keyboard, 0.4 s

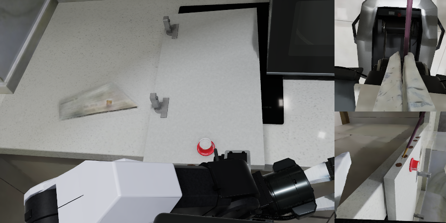R 135 639 228, -94 35 -6, -35 -93 14, 100. L 13 625 181, 4 98 18, 99 -2 -11, 4. Camera 696, -16 81 56, 98 19 0

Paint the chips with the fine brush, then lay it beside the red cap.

L> d1 f2 w8 x4
